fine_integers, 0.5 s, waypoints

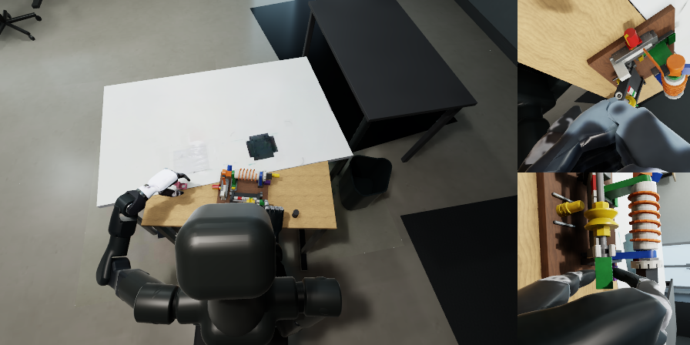R 382 -88 83, 84 33 -44, 49 -10 86, 16, tips -22 109 163, -23 146 180, -27 98 112, -46 102 113, -63 103 107. L 431 236 160, -15 -73 -66, 79 -49 36, 48, tips 47 102 159, 50 172 163, 42 111 103, 62 113 95, 77 117 89. Camera -27 -37 1125, 47 -3 -88, -4 -100 2
38195,-8777,8299,15626,17248,13017,1600,-2224,10871,16266,-2333,14616,17975,-2698,9762,11191,-4645,10245,11346,-6347,10276,10713,43141,23604,16027,21678,9947,-6320,4770,4707,10240,15938,4956,17218,16295,4197,11088,10251,6168,11284,9512,7743,11709,8895

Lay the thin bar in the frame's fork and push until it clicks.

40693,-8865,10299,15667,17189,13053,0,-2196,10844,16286,-2330,14592,17969,-2698,9762,11190,-4644,10245,11343,-6347,10276,10712,43141,23604,16027,21634,9951,-6360,5378,4707,10300,15931,4958,17127,16297,4194,11089,10246,6162,11286,9500,7743,11709,8895
